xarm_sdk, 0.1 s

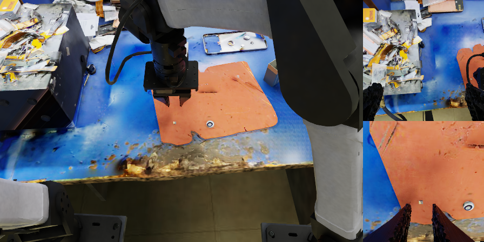R 274 48 58, 3 -1 -100, 4 -100 1, 27. L 275 273 318, 49 -1 -87, 0 -100 1, 94. Camera -82 -3 545, 53 6 -85, 6 -100 -3
right.set_servo_cartesian([274.0, 48.4, 57.5, 179.4, -1.8, 2.1])
right.set_gripper_position(241)
left.set_servo_cartesian([275.2, 273.4, 317.9, 179.2, -29.6, 0.7])
left.set_gripper_position(850)

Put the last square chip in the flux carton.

right.set_servo_cartesian([249.5, 53.5, 70.5, 180.0, 0.1, 0.5])
right.set_gripper_position(239)
left.set_servo_cartesian([275.1, 273.4, 318.0, 179.1, -29.6, 0.7])
